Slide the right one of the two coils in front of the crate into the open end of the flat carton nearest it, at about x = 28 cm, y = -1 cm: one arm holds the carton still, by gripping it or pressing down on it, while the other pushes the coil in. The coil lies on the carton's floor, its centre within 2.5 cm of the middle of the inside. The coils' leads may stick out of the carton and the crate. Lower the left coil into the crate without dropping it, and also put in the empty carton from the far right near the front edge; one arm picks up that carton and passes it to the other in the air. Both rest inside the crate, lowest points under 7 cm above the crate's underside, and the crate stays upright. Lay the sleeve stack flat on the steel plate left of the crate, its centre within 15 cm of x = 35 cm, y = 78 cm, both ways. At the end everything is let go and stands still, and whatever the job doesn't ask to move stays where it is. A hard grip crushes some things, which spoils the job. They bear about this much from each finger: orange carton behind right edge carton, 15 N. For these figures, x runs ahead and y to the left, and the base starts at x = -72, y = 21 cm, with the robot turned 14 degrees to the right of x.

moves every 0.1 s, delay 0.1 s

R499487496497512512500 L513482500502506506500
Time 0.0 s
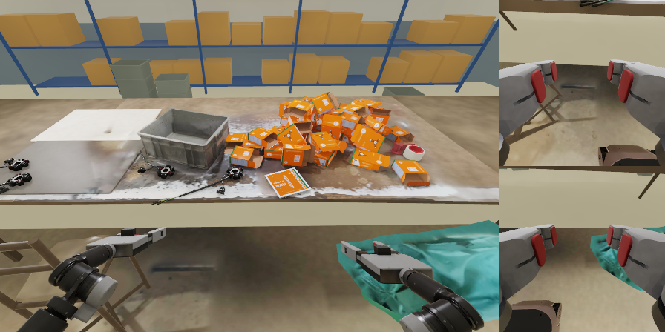C540 R608695360503568573600500496104e606631226 L396698379498570571600500502104e394629245 E500539

R494474493494523525500 L529463500504512512500
R492467495495525529500e481500526 L534460500505513514500
R492467496495525529500e481498530 L535459500505514514500
R494468496495525527500 L535460499504514513500
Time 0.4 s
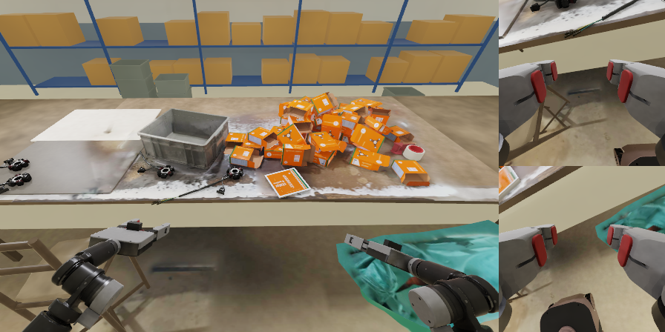C540 R608684355500576565584535458106e599631235 L407682379497565576596522485105e395630245 E500539

R493467496495526527500 L535459500505513513500
R493469496494527527500 L537462500505514514500
R493470497494527526500 L539466500505515514500
R493472496494527524500 L541470500505515514500
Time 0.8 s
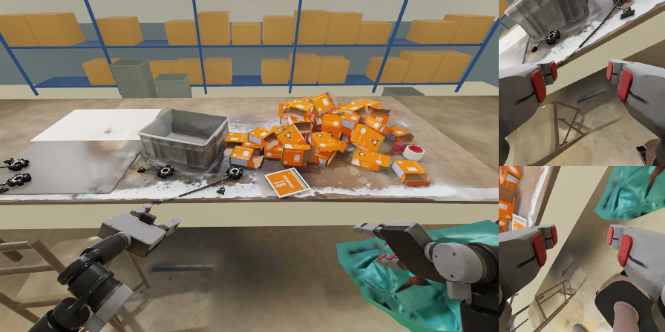C540 R607673351495582557539555426106e589626252 L422666379500560580584543468106e397630248 E500539

R494474496493528523500 L542474499505515515500
R495477495492529523500 L545479499506516516500
R495478496492529522500 L547483499506516516500
R494479496491530520500e495476530 L550488499506517517500
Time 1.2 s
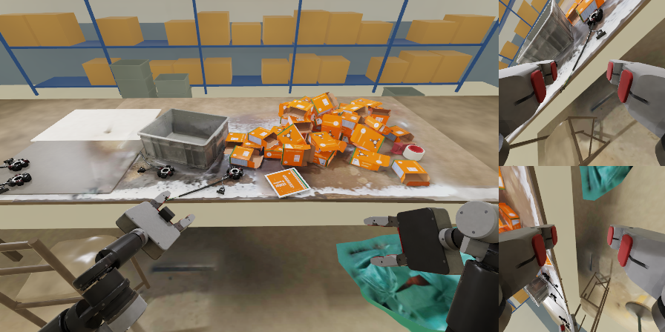C540 R605664347489586550482548414106e583616267 L440657379505554584561565455106e399628253 E500539

R495480496490530520500e498475527 L552492499506517517500
R497482495490529519500 L552495498505517518500e521499503
R496483495490530519500 L554495499506518518500e525499501
R495484495489530519500 L553495499506517516500
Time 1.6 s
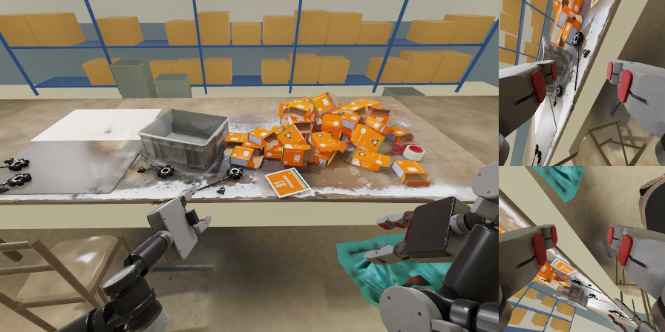C540 R604658344484590541431520430106e581605278 L462655379513550586527581449106e405627257 E500539

R496483494489530519500 L552495498505517517500
R498488499495516510500 L553494498506518518500e522494508
R500495503e506502501 L553494499506518518500e525494504
R500498502e506505499 L530498498503509509500
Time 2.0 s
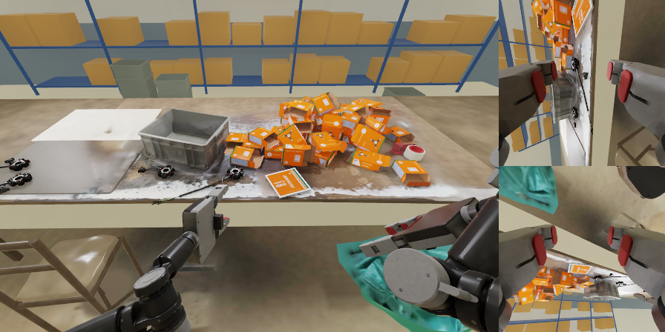C540 R602654341478591536413499450106e582597284 L484654379522548585488588454106e411625261 E500539

R500499502 L508497499
R499498502 L503498499
R499498502 L503499499
L502499499
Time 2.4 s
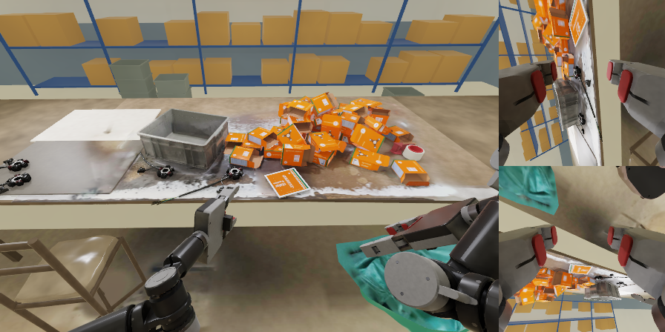C540 R602654341479591536413500450106e583598284 L487654379523547585486588455106e414624261 E500539

L502499498
L502499499
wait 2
B505502495
B510504490
B514505486
B517507484
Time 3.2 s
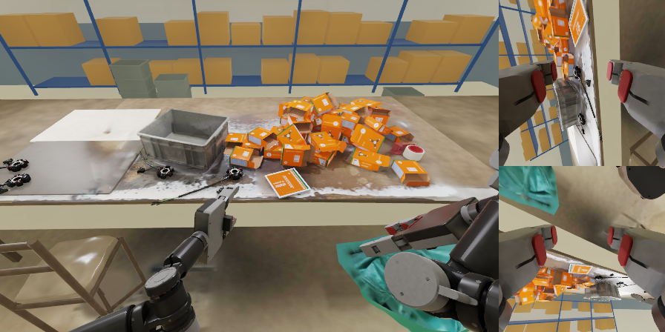C540 R603654342479591537413500450106e583598284 L487654380524547585486588455106e414624263 E500539

B517507482
B517507482
B517507481
B518507481
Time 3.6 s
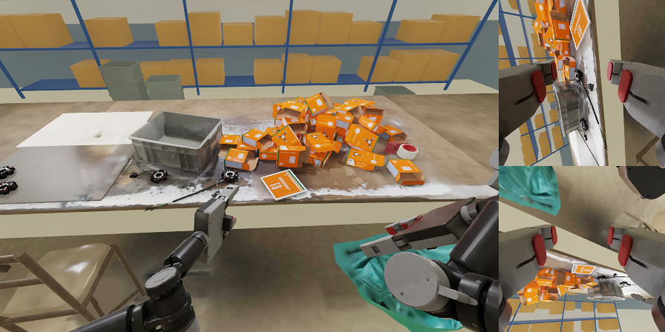C539 R600651343479591537413500451106e580596285 L485651382524547585486588455106e412622265 E500539

B518508481
B518508481
B518508481
B517508481
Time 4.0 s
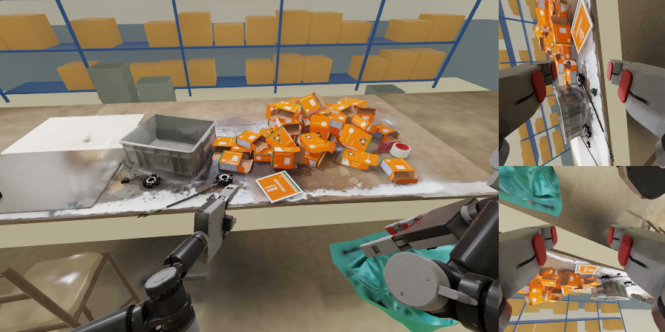C539 R602652345479591537413500450106e582596287 L486652383524547585486588455106e413622266 E500539

B517507481
B517507481
B517507481
B517507481
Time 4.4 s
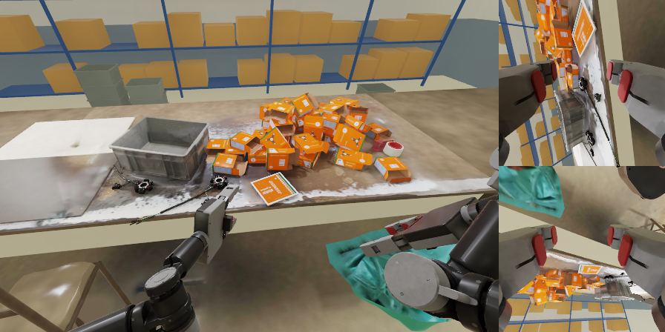C538 R600650346479591537413500450106e580595288 L484650384523547585486588455106e412621266 E500539

B517508481
B518508481
B518508481
B518507481
